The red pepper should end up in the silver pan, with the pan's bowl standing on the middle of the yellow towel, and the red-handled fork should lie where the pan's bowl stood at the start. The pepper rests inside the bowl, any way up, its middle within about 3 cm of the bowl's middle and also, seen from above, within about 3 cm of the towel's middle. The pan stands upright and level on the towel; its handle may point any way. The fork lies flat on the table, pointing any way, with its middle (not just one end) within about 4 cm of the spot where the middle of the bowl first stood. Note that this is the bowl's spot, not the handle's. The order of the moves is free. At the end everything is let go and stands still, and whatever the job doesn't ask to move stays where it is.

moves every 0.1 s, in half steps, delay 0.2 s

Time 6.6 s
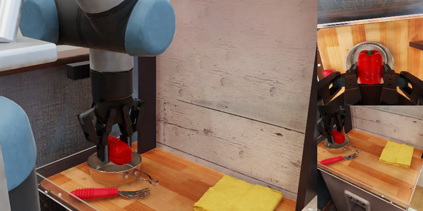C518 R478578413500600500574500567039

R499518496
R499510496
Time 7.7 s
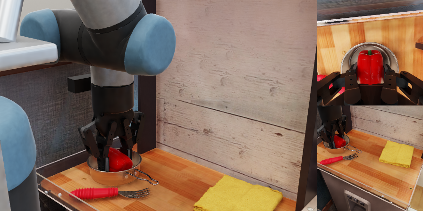C518 R478584413500600500574500567042

hold
hold
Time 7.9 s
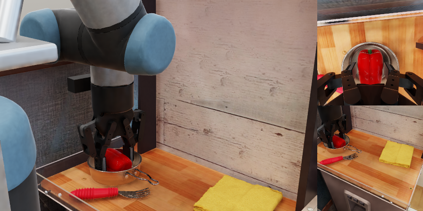C518 R478583413500600500574501567051

hold
R500474502
R500448502
R526428473502502500500
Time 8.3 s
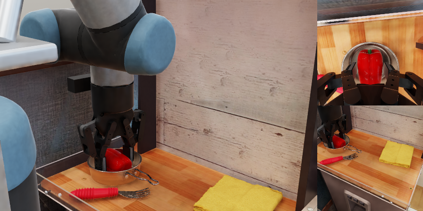C518 R478583413500600499574501567051

R550428443502504500500
R564458425502506500489
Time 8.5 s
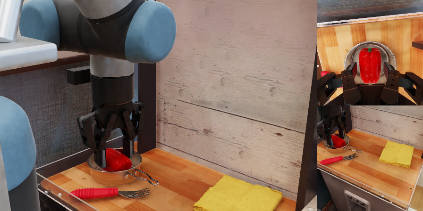C518 R478578413500600499574501567051

R558486432501504498489
R533506459500502500490
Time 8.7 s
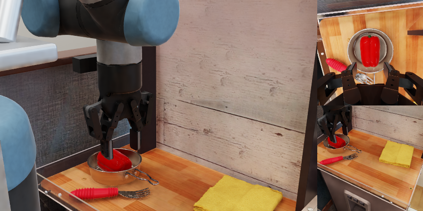C518 R483572407500600500575500566050

R514502482
hold
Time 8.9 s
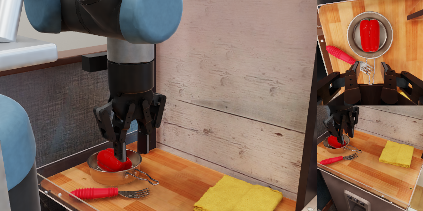C518 R488571401500600500576500565040

hold
hold
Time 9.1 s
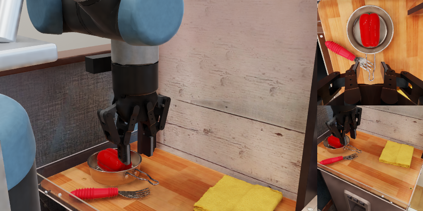C518 R489571400500600500576500565040

R500518500500498500500
R502534501500496500500
R502544501
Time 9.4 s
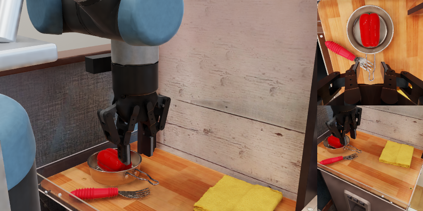C518 R489572400500600500576500565040

R500542502
R500534500
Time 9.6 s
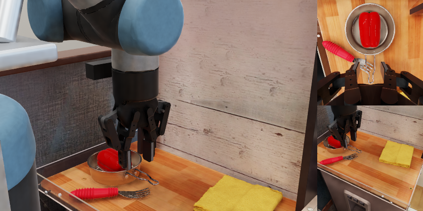C518 R489575400500600500575500566040

R500528500
R500514498500498500460
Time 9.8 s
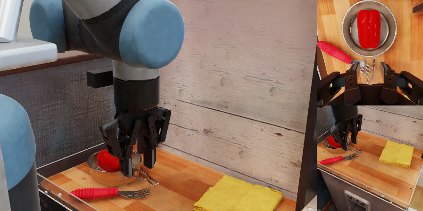C518 R489578400500600501575500567040

R498508499498498500460
R498502499498498500462
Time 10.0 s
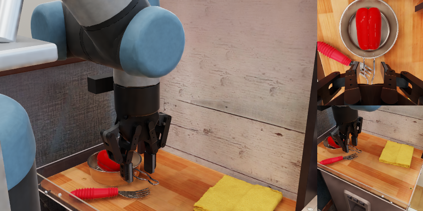C518 R490580401500600501575499567039

R498500500500500500477
R500500500500500500479
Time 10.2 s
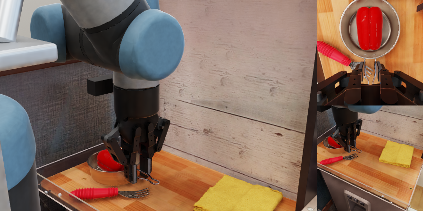C518 R490581400500600500574500567022

R500500500500500500479
R500502500500500500479
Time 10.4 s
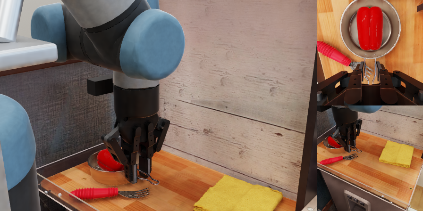C518 R489581400500600500574500567021

hold
hold
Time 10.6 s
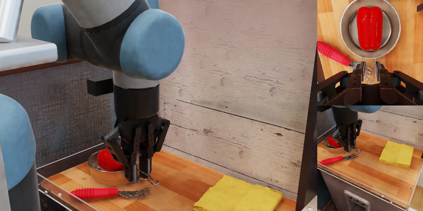C518 R489581400500600500574500567021

hold
hold
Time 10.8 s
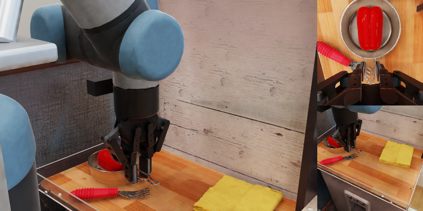C518 R489581401500600500574499567021

R500478498
R500456498
R526432481500514500490
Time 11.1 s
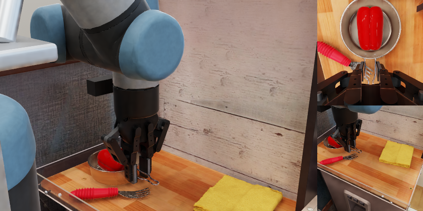C518 R489581400500600500574500567021

R555426464500526500490
R588446439500552500490
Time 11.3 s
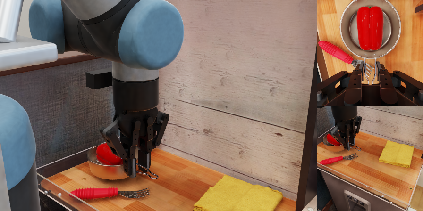C518 R489576400500600500574500567021

R600472430500568498490
R603494425500582498490
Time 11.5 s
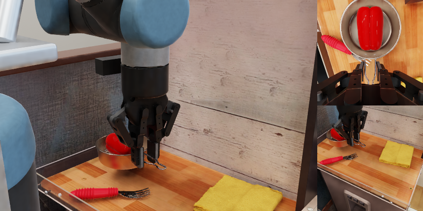C518 R495570396500600500581500559021

R600494428500584498490
R600498428502582500490
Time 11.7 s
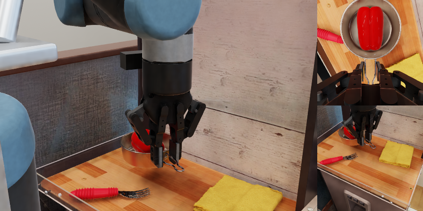C518 R504569389500600500592500540021

R603502425501580498490
R588512437500562498490
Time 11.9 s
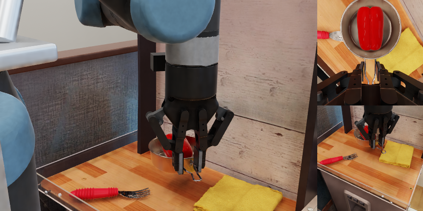C518 R512568383500600499599500514021

R572516450500546498490
R539512474500520500490
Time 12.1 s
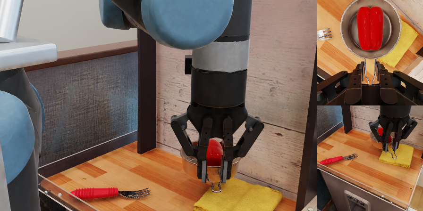C518 R521569376500600500600500490021

R520504489500510500490
R504498501
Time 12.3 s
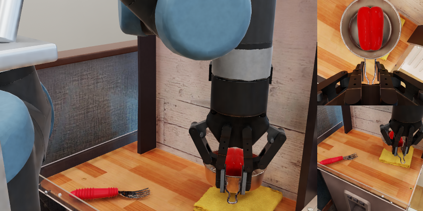C518 R526571372500600500598500478021

R504498501
R504498499
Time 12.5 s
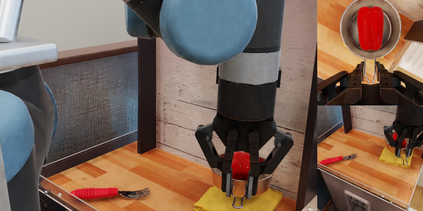C518 R527571372500600500597500476021

R504498501
hold
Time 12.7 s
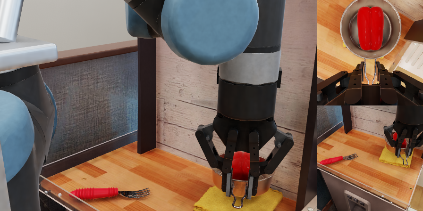C518 R527571372500600499597500476021

hold
hold
hold
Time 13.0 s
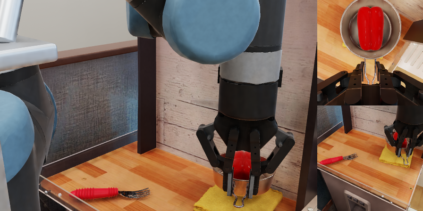C518 R528571372500600499597500476021

R500516500
R500532500
R498540500
R496534501
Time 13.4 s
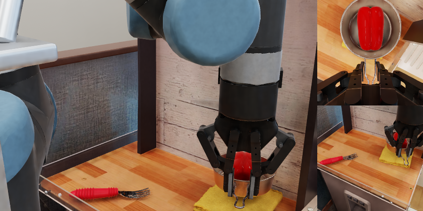C518 R528572372500600499597500476021

R496520501
R496510499
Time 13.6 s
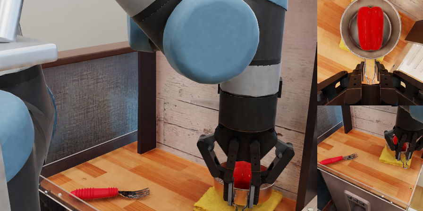C518 R528576372500600500597500476021

hold
hold
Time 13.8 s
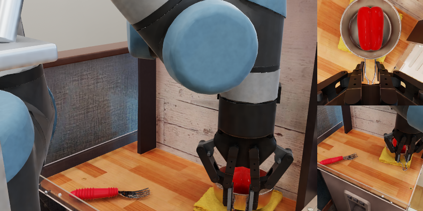C518 R528577372500600500597500476021

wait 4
R498500500500500500524
R498498500500500500524
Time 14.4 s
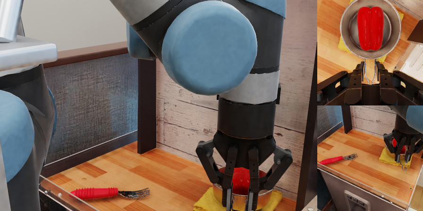C518 R528578372500600499597500476021

R500498500500500500524
R500498500500500500515
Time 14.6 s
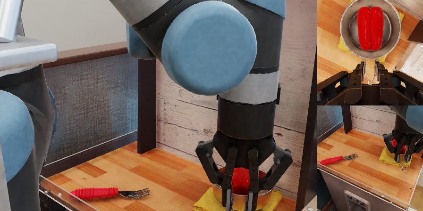C518 R528578372500600499597500476026

hold
hold
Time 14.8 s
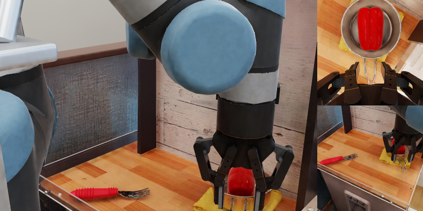C518 R528577372500600499597500476043

hold
R500476500
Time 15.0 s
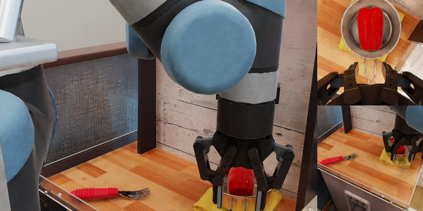C518 R528577372500600499597500476045

R500454500
R463438515502520500500
R425440531502540500500
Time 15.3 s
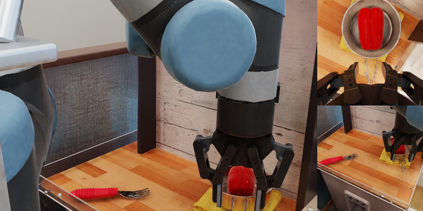C518 R527575372500600499597500476045

R382464547501572498500
R367488553500590500500
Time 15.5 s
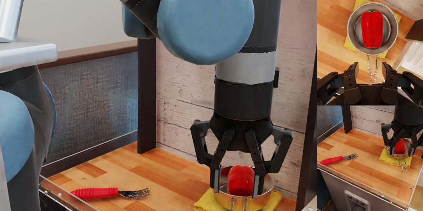C518 R524570373500600500595500470045

R357510555500604500500
R359510555500604500500
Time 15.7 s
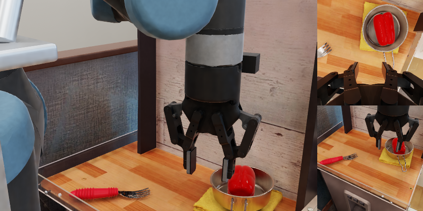C518 R513567377500600500586500449045

R361520554500598500500
R360526552502594500500
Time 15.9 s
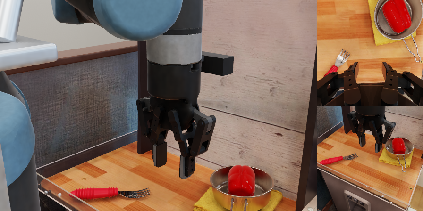C518 R501567382500600500565500424045

R387530542502570500500
R413528531500548500500
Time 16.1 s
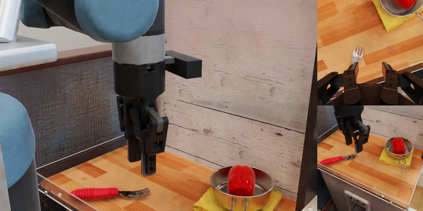C518 R488569387500600500539500408045

R457518517500520502500
R479510507500508502500
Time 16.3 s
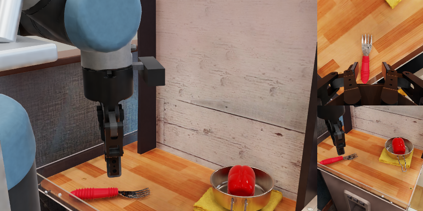C518 R478571391501600501518500402045

hold
hold
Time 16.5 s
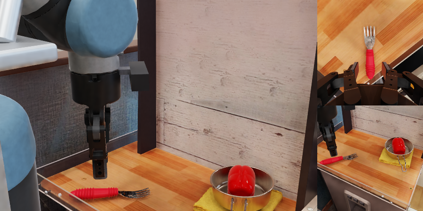C518 R475573392500600501512500401045

hold
R498522499498498500500
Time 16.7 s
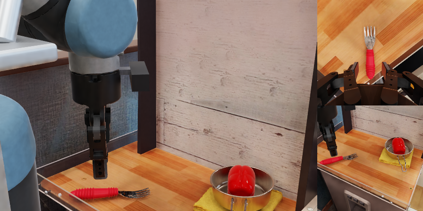C518 R475573392500600501512501401045

R496544499498494500500
R495556497
R496552499
